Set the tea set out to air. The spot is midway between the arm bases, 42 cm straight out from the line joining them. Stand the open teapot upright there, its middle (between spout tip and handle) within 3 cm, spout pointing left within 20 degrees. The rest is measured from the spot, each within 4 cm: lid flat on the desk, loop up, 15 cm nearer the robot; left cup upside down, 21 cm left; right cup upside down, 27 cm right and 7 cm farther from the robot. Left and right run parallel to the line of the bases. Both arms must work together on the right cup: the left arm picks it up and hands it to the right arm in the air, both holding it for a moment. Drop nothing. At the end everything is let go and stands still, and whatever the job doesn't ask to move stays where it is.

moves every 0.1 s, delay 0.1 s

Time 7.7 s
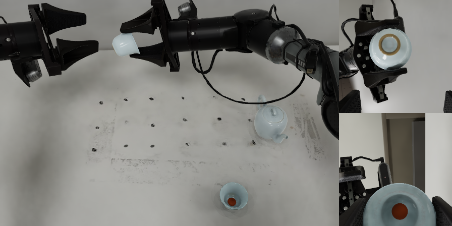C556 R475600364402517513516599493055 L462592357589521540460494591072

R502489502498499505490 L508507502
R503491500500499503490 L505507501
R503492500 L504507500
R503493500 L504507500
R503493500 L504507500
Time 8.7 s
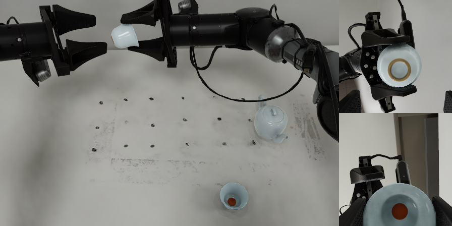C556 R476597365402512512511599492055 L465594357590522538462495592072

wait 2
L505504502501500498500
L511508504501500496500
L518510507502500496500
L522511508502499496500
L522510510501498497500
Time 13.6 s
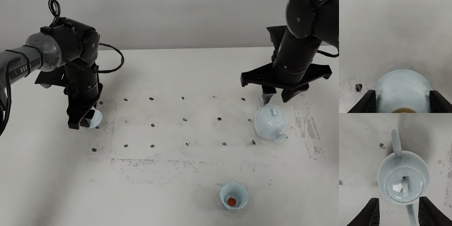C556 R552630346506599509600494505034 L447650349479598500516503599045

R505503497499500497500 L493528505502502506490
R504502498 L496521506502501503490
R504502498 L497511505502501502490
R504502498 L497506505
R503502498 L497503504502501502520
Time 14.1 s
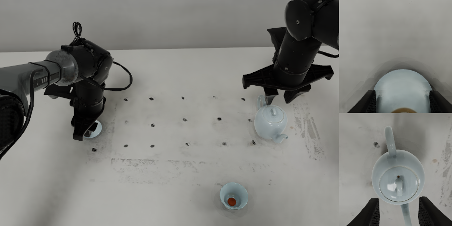C556 R553630346507599509600492505034 L446657349476597501516503599045

R502502498 L497502504502501502520
R501501498 L497502503502501502514
L498502503
L498502503
L499501502
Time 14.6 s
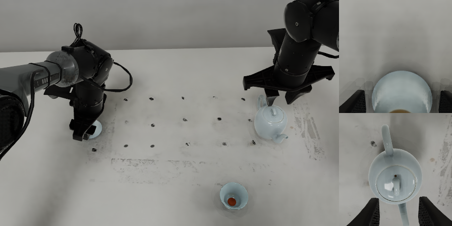C556 R553630345508599509599491505034 L445657350474597503516502599063

hold
hold
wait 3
R500504500501505500500 L501492500
R500508500502510500500 L502484500
R500513499502518500500 L501468496501500499500
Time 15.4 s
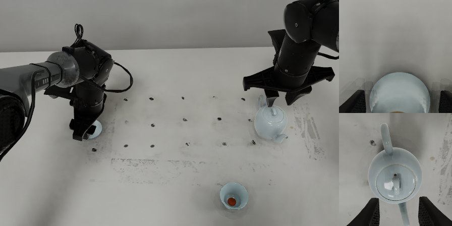C556 R553631345509599508600491502034 L445658350474596503517502599063

R500517501503523500500 L501452494
R500521502503520500500 L498442484506501497500
R501526503502515500500 L495442472507501496500
R502525504501508500500 L495453470508501496500
R502523504501503500500 L496461476509501496500
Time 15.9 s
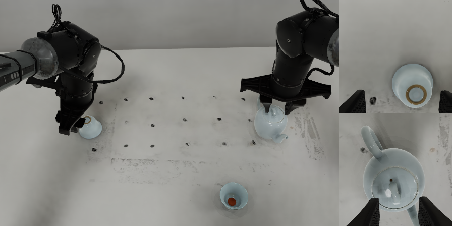C556 R554637344512599509597490477034 L443640344475596508518496598063

R501516504 L498473486507501496500
R500510503 L499481492506500497500
R500506502 L500488498504500498500
R500505502 L500492500
R500505502 L501494501
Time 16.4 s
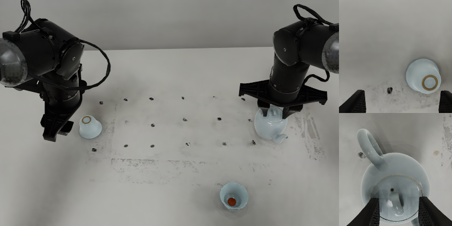C556 R554641345512599509597490476034 L442632338478597514518490598063

R500505502 L501494501
R500504502 L500494501
R500503501 L500494501
L500495501
L500497501
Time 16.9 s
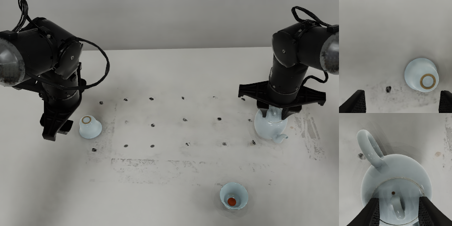C556 R554642345512599509597490476034 L442631338479596515518488598063

hold
hold
hold
R501499500499500500484
R501498500499500500484
R501498499499500500474
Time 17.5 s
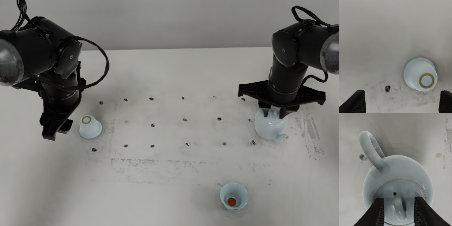C556 R554641346512599510597491476019 L442631338479596516518488598063

R501499499499500500481
R501501498499500500492
R501501497499500500494
R501501497498501500494
R501501497498501500494
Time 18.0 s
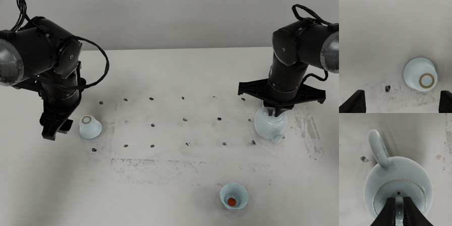C556 R554641346512599511597491476007 L442631338479596516518488598063

R501494498
R501487498
R500483499
R500480501
R499482502
R499485502
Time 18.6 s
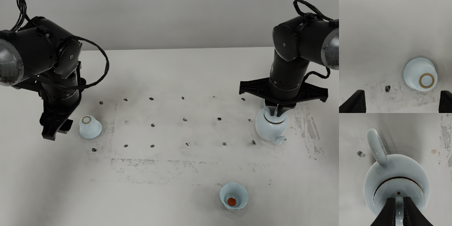C556 R554639345513599507596489476007 L442631338479596516518488598063

R499488503
R498489504503500501494
R498489504503500501494
R498489504503500501494
R498491504
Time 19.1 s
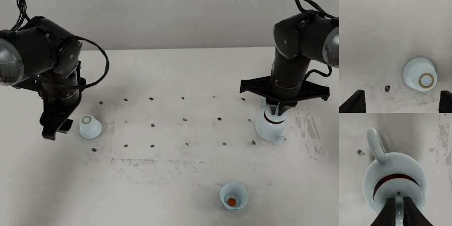C556 R554637345513599508596489476007 L442631338479596516518488598063

R498494502
R499497501
hold
hold
hold
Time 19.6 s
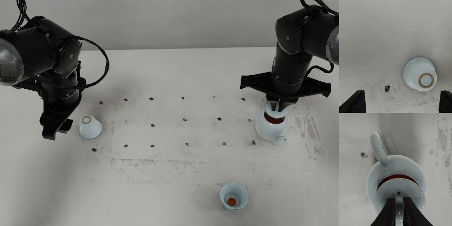C556 R554636346513599509596490476007 L442631338479596516518488598063

R496492498500497500494
R493483496500495501494
R479485488500484502494
R465492480499474502494
R451504471498464502494
R446513466497460502494
